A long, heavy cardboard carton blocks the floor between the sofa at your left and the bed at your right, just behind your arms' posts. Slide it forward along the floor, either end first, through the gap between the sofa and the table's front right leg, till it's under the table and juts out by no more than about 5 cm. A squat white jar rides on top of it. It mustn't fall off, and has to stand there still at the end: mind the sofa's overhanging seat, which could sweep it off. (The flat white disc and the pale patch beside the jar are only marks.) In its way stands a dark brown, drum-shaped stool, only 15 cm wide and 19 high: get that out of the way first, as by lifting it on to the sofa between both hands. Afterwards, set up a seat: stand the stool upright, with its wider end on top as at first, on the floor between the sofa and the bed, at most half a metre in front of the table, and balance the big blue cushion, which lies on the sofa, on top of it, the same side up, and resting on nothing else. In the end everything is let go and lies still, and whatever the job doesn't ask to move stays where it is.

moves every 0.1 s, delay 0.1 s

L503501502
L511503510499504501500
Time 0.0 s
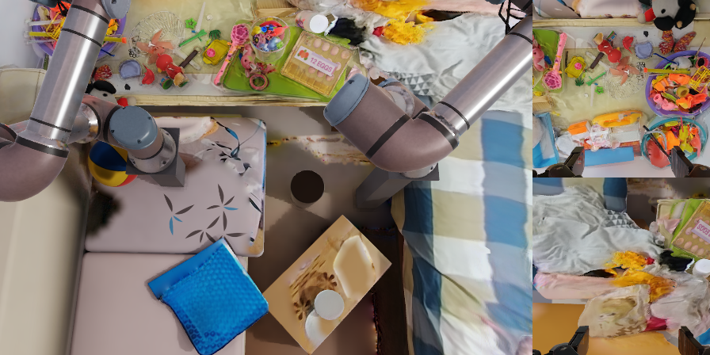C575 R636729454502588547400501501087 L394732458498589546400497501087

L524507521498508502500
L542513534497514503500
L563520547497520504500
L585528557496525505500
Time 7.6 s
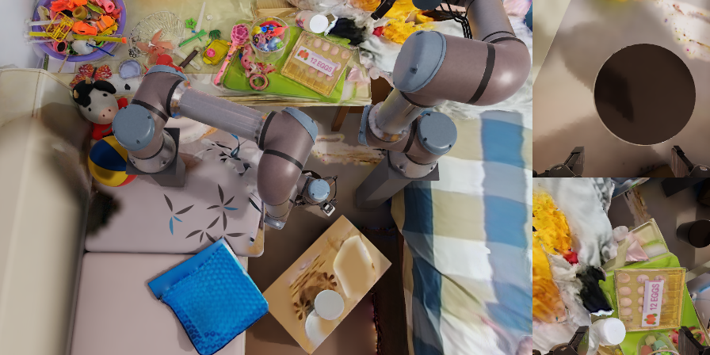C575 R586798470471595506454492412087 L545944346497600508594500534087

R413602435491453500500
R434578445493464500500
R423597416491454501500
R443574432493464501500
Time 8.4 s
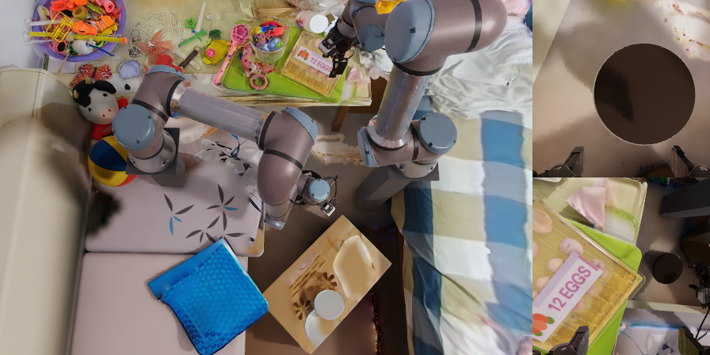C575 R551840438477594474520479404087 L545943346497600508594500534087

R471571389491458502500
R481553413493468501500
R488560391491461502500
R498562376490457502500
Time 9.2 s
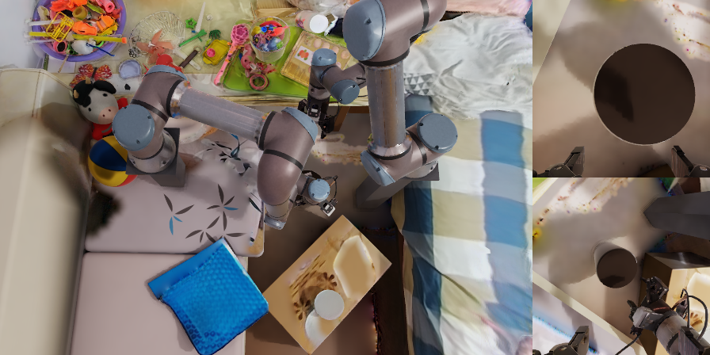C575 R543869389498588452573469439087 L545943346497600508594500534087

R528532410491468501500
R525523431493476501500
R518515455496484501500
R511508474497491500500
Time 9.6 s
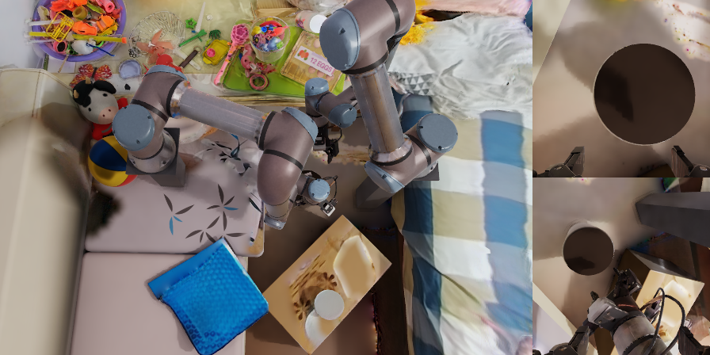C575 R548877367511584447586466463087 L545943346497600508594500534087

R506504487499495500500
R503502494
R502501497
R501501498
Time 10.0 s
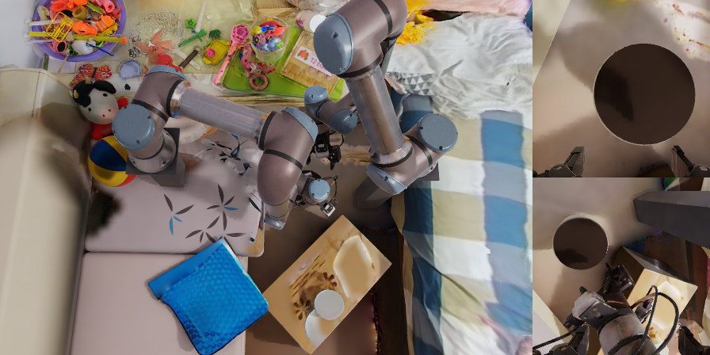C575 R550878362514583447588465468087 L545943346497600508594500534087

hold
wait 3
R498504503500499501500
R492515512501496504500
R484533523503491508500
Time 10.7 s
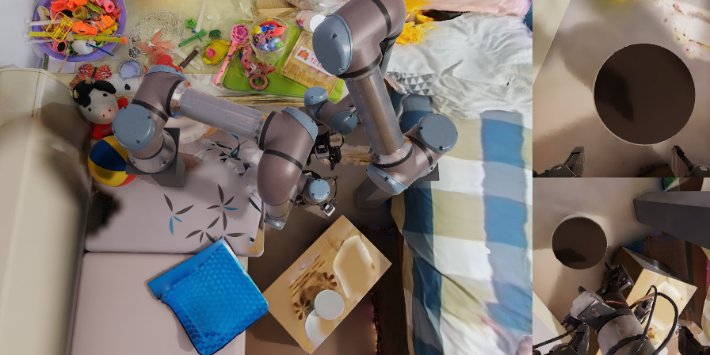C575 R550879362514583447589466469087 L545943346497600508594500534087

R475556536505485513500
R469578546507480518500
R467599552509475521500
R469614552511471523500
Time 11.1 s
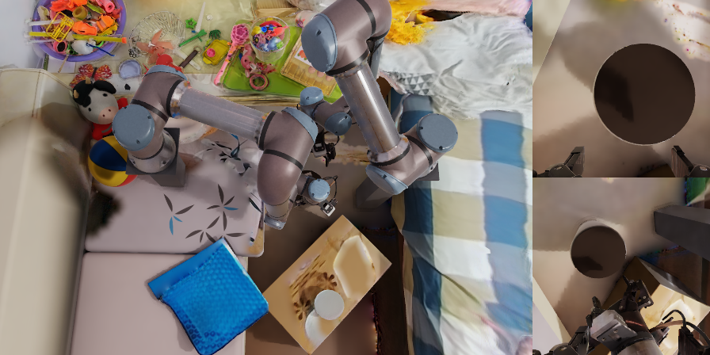C575 R545890369511586451594475478087 L545943346497600508594500534087

R477592539509476518500
R482598534510475518500
R488600528511474518500
R492605523512473518500
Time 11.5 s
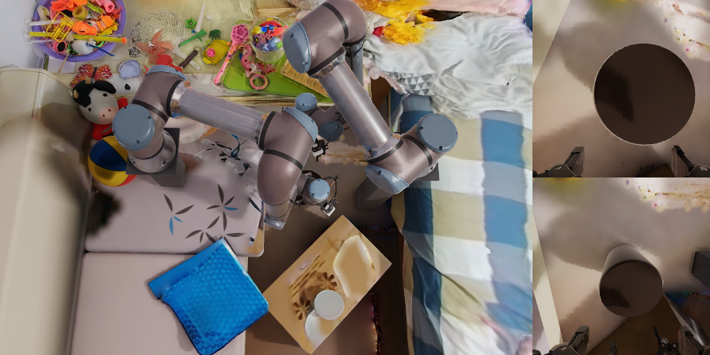C575 R539915380506592460600493499087 L545943346497600508594500534087

R497603517512473517500
R501590511511476515500
R503569506508482511500
R503545503506488507500
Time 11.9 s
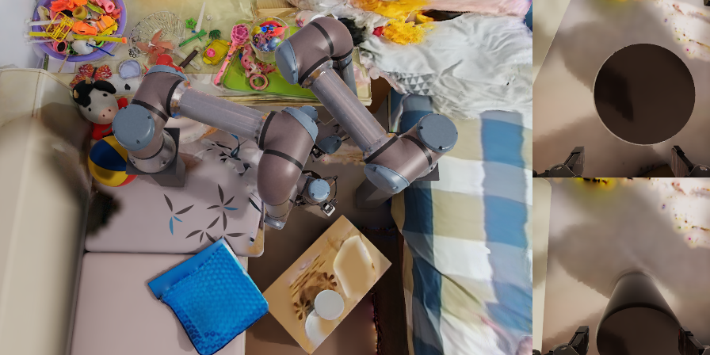C575 R538939384500595470598506520087 L545943346497600508594500534087

R502526502503493504500
R501513502502497502500
R501506502
R500503502
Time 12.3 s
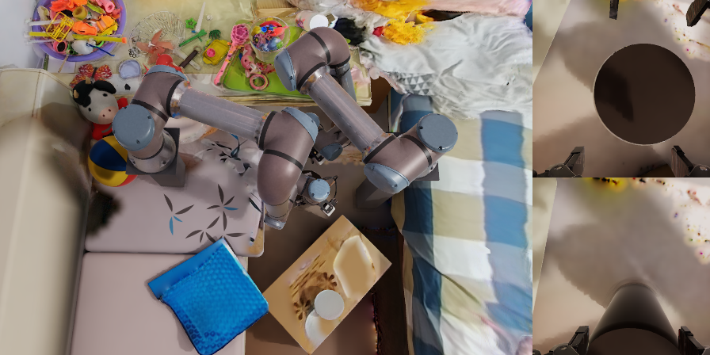C575 R539947385498596474595509528087 L545943346497600508594500534087

hold
hold
hold
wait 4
R500501499500500500461 L503502499500500500461
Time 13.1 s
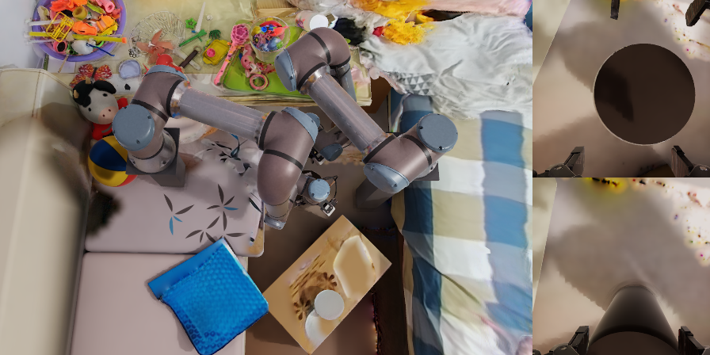C575 R539948385498597474595510528087 L545943346497600508594500534087

R500502499500500500461 L506505497500500500461
R500503499500500500461 L507507496500500500461
R500504499 L508510496
R500505499500500500474 L508511496500500500476
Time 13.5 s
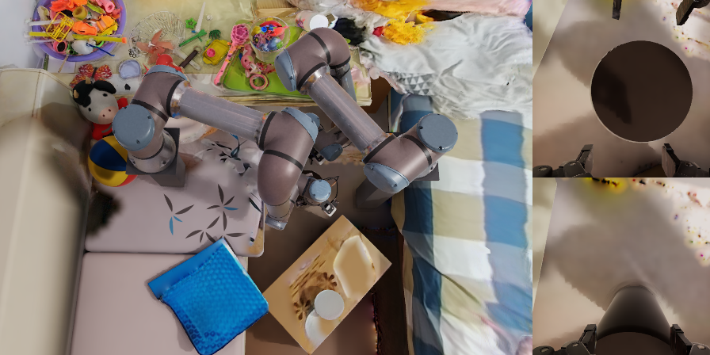C575 R539948385498597474595510528067 L546944345498600508594499534065

R500505499500500500488 L508511496500500500491
R500505499 L509511495
R500505499 L509512495
R500505499 L509511495
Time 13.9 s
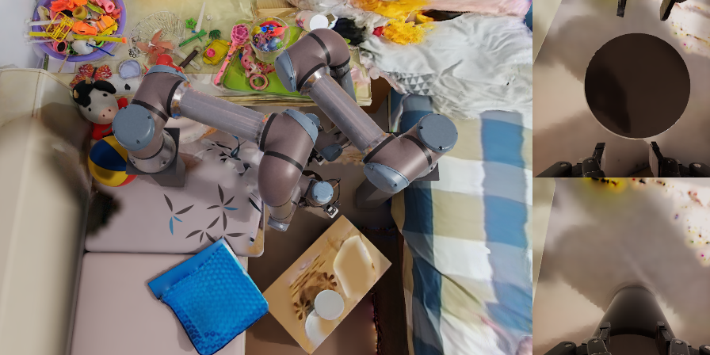C575 R539949385498597474595509528048 L549946344498600508594499534048

R500506499 L509512495
R500506499 L509512495
R500505499 L508511496
R500507499 L506512497
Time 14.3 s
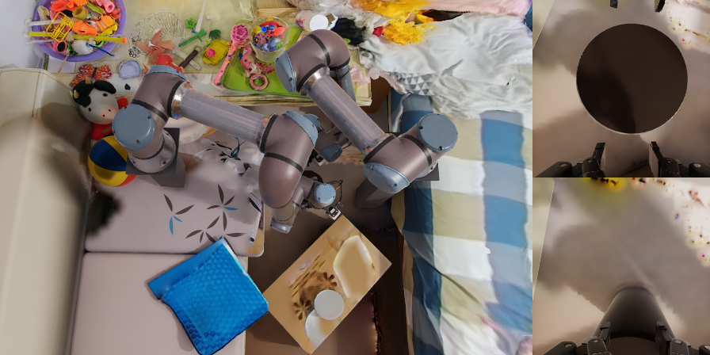C575 R539951385498597474596509528048 L551949343498600508594499534048

R500509499 L504513497
R500511499 L502514498
R500512499 L501514499
R501513499 L500515500
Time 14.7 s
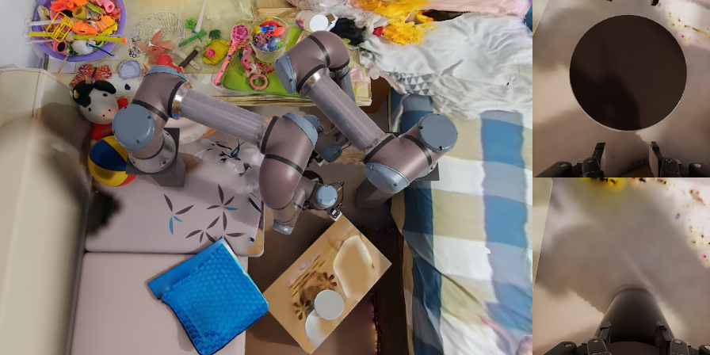C575 R539953385498597474596510528048 L553951342498600508594499534048

R501513498 L499515500
R501514498 L498515501
R501514498 L498515501
R500514499 L498515501
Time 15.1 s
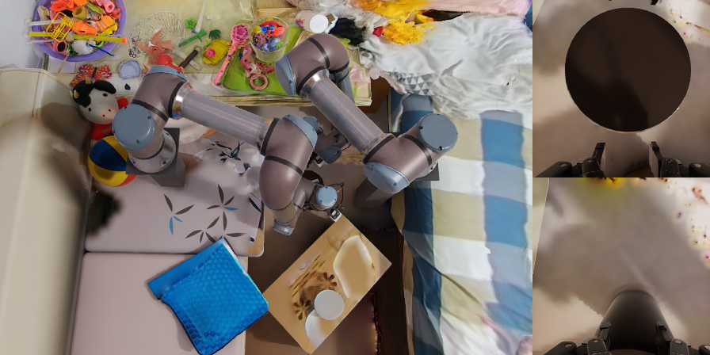C575 R539956385498597474596510528048 L553955342498600508594499534048

R500514499 L498515501
R500514499 L499515501
R500514498 L499515501
R500510498 L499512501
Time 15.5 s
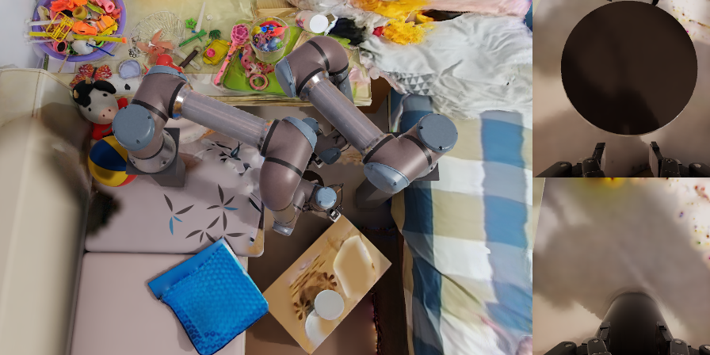C575 R539959385498597474596510528048 L553958342498600508594499534048

R501510498 L499511501
R501510498 L498511501
R501509498 L498510501
R501509498 L498510502
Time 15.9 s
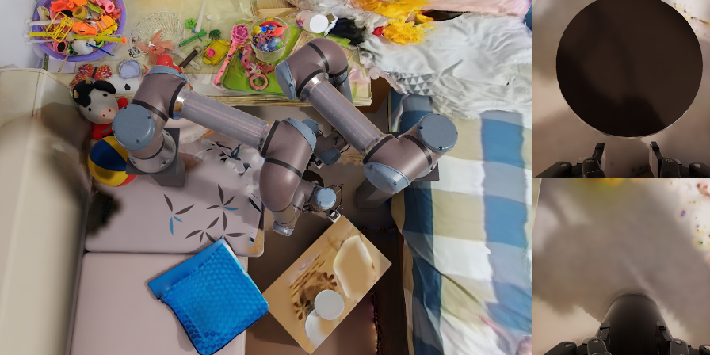C575 R539961385498597474596510528048 L553960342498600508594499534048

R500508498 L498509502
R500508498 L498509502
R500507498 L498508502
R501506497 L498507503
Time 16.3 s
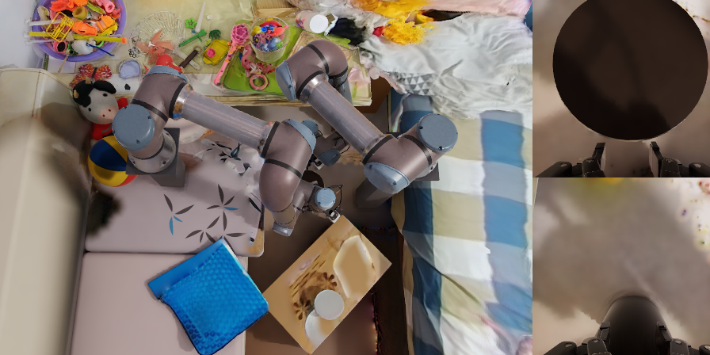C575 R539963385498597474596510528048 L553962342498600508594499534048

R501506497 L498507503
R501506497 L498507503
R501505497 L498506503
R500505497 L498506503
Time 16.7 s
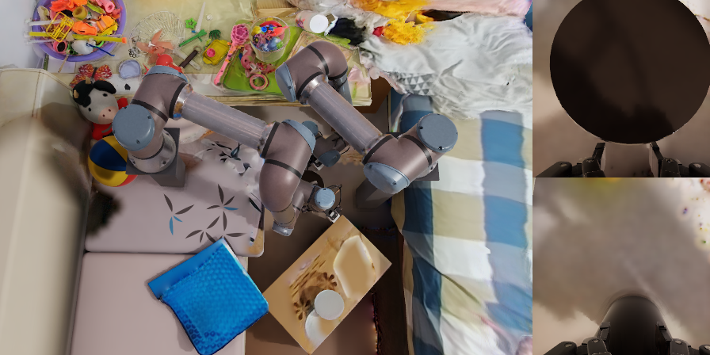C575 R539965384498597474596509528048 L553964343498600508594499534048

R500504496 L498505504
R501503496 L498504504
R501502495 L498503505
R501501495 L498502505
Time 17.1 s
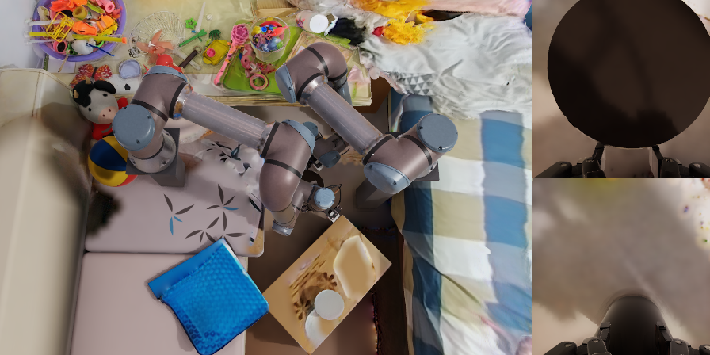C575 R539966384498597474596509528048 L553965343498600508594499534048

R501501495 L497502505
R501500495 L497502504
R501500495 L496502505
R501500495 L496502505
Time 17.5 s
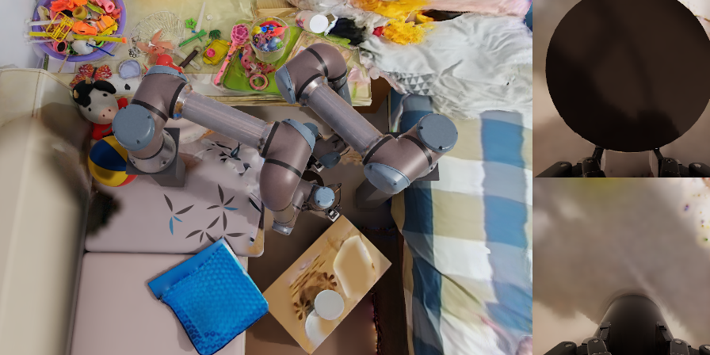C575 R539966383498597474596509528048 L553965344498600508594499534048

R502500494 L497502505
R502500494 L497502505
R502500494 L497502505
R501500496 L497501504
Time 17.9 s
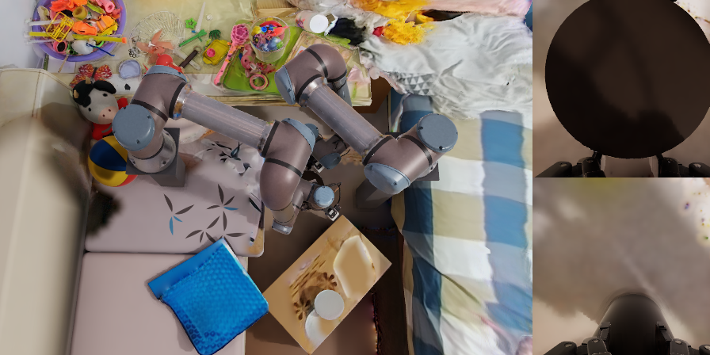C575 R539966382498597475595510528048 L552965345498600508594499534048

R501500496 L497501503
R501500497 L497501504
R502500497 L497502504
R502500497 L497502504
R502500497 L498501504
R502500497 L498501504
R502500497 L498501504
R502500495 L497501505
R502500494 L497501506
R502477494 L497478506
R502453495 L497454505
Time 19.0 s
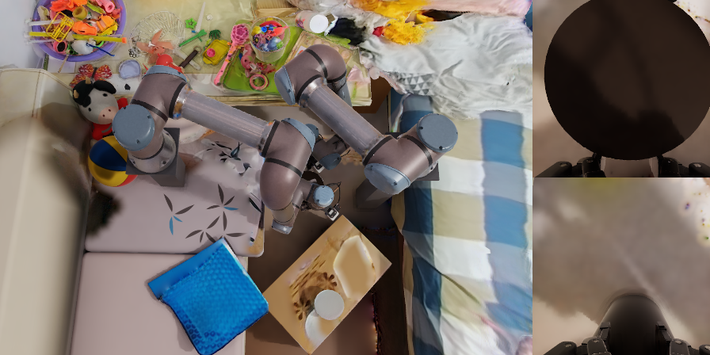C575 R539966382498597475595510528048 L552965345498600507594499533048

R503431495 L498432505
R502416495499499499500 L498418505
R500408495499497499500 L498410505501498500500
R500428495499497500500 L497430506
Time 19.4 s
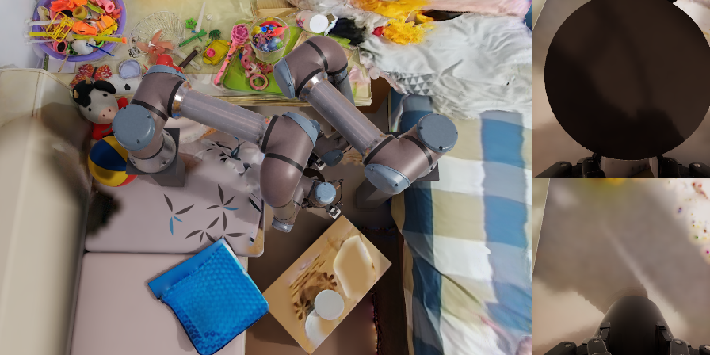C575 R539952382498597475595509528048 L552951345498600507594499533048

R499427494499496500500 L498428506501496500500
R492426494499495500500 L492427505501495501500
R485419493499495500500 L485420504501495501500
R478414492499495499500 L478415504501494501500
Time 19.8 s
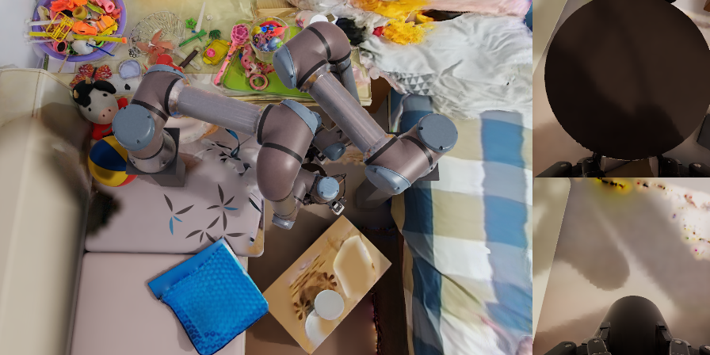C575 R538933382498597475595510531048 L552932345498600507593499536048

R482432492499496499500 L481434503501496501500
R479431492498496499500 L478433502501496500500
R477429492498496499500 L476431502501496500500
R474422492498495500500 L473423502501495500500
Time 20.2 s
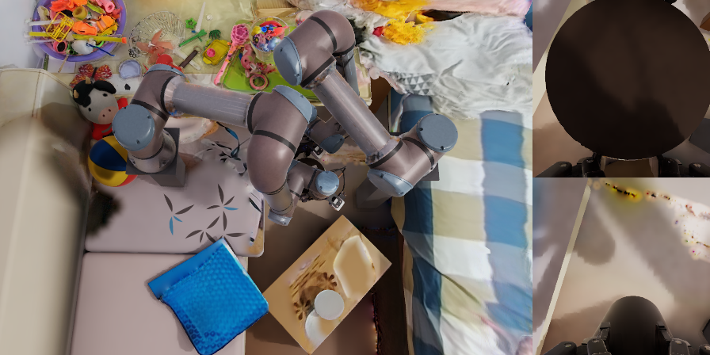C575 R533915381499597475593509534048 L548914345498600507592499539048

R471415492499495500500 L471417502501495501500
R478433492499496500500 L477435502500496501500
R477432492499496500500 L476433502500496501500
R476430492499496499500 L475431502500496501500
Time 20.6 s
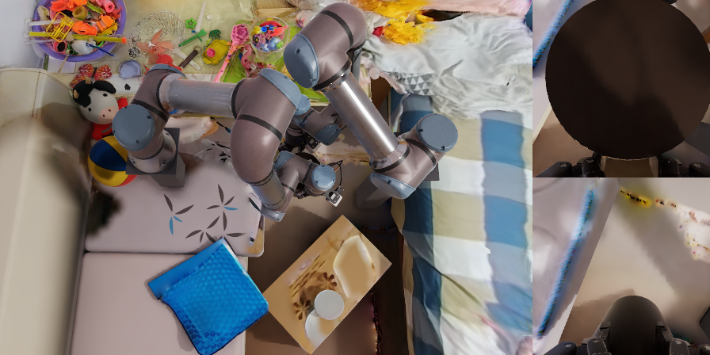C575 R526897381500597475592510538048 L542896345498600507590499543048

R472422492499495499500 L472424502501496501500
R459425491499495499500 L459427501501495501500
R446431490499494500500 L447433500501494501500
R449450490499495500500 L449453500501495500500
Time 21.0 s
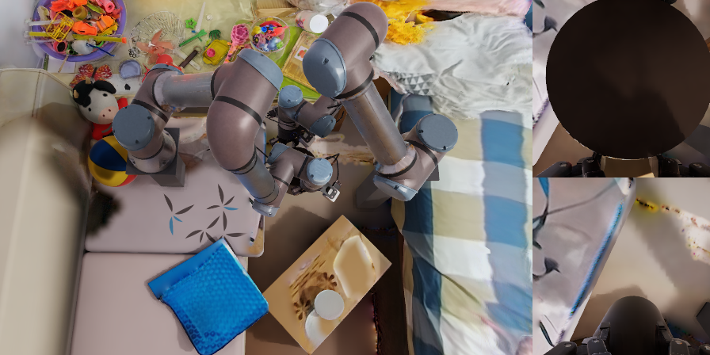C575 R518880380502597474591509541048 L536878344497600507589499546048

R455467491500496500500 L454470501501496500500
R464480493500497500500 L462484501500497500500
R471489494 L467492502
R474494494 L470497502
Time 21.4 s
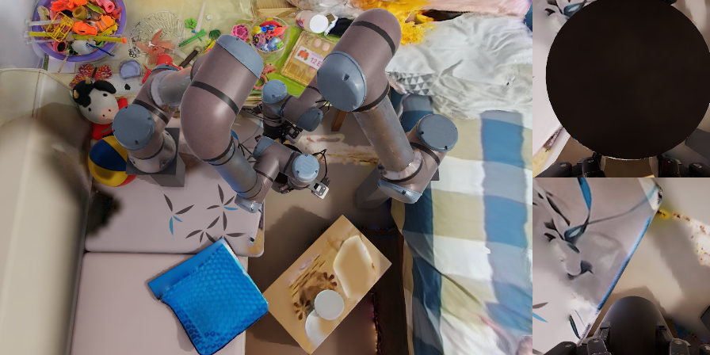C575 R507870379502597475589510544048 L526869344497600507587499549048

R476497494499498499500 L472499502501498501500
R477498494 L472500502
R478499494 L474500502
R479500494 L474500502
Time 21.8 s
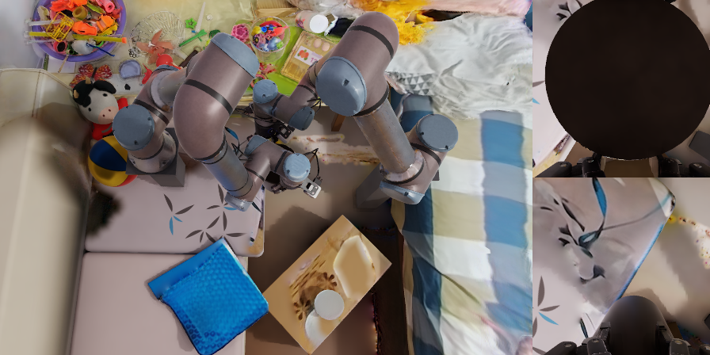C575 R500869378502597475589510545048 L520868344497600507587499550048

R479500494499498499500 L474500502501498501500
R478501494 L474501502
R478501494 L474501502
R478501494 L473501502
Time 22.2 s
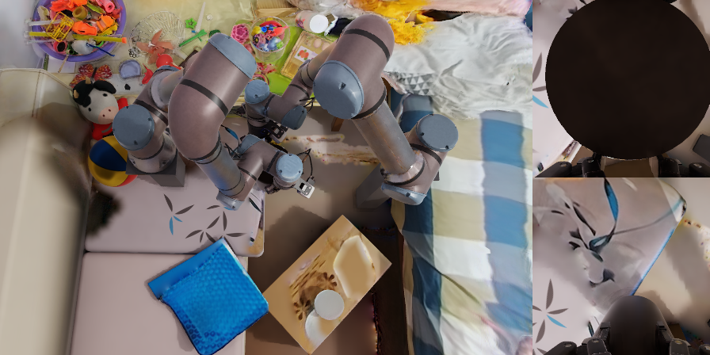C575 R494869378503597475588510546048 L514868343497600507586499551048

R478501495 L473501503
R477501495499498499500 L473501503500499501500
R478501494 L474501503
R478501494 L474501502501498501500
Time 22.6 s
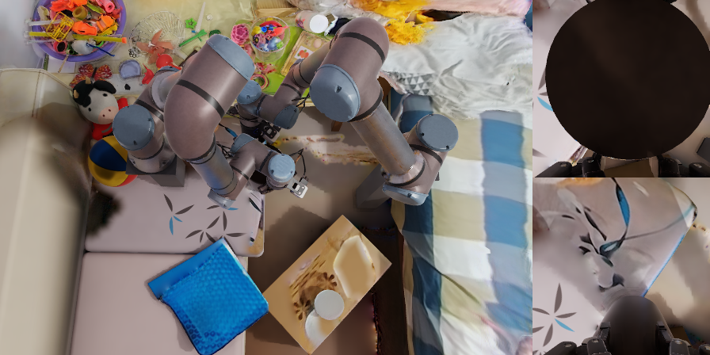C575 R488869378503597475588509547048 L509868343497600507586499552048

R478501494 L474501502
R478501494499498500500 L474501502
R478501494 L474502503
R478501494 L473502503501498501500
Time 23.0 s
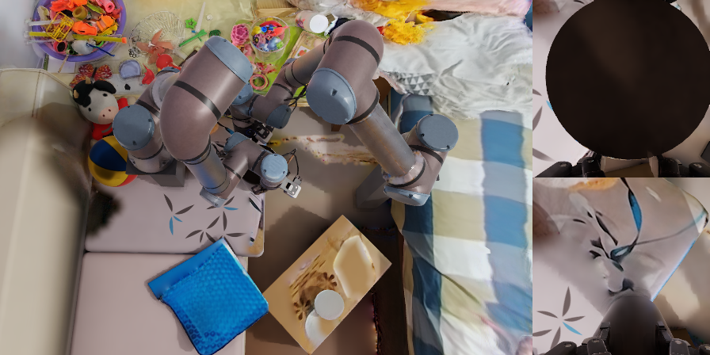C575 R482869377503597475587509548048 L503868343497600507585499553048

R478501494 L473502503
R483501495 L479501503
R484502495499498499500 L479502503
R485503495 L480503503
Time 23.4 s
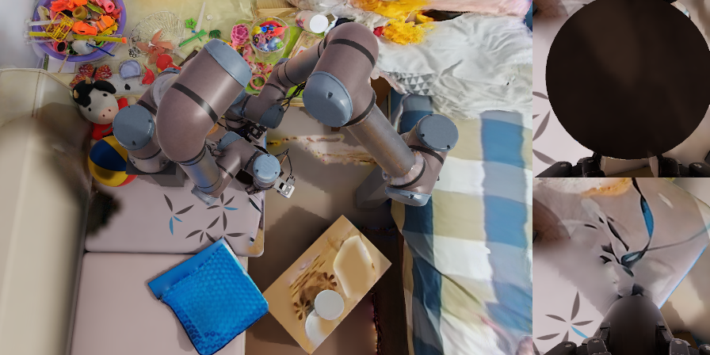C575 R477869377503597475587510549048 L498868343497600507584499554048

R485504495 L480504503
R486505495 L480505503500499501500
R486505495 L481505503
R489504495 L484505504
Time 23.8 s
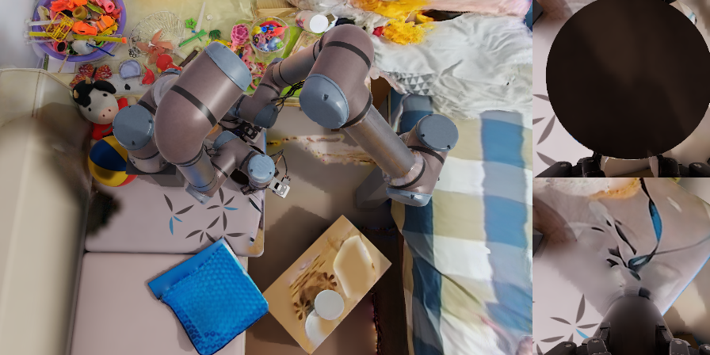C575 R473870377504597475586510550048 L494868343497600507584499554048

R490504496 L485505504
R492505496499499499500 L486505504501499501500
R492505496 L487506504
R493505496 L487506504
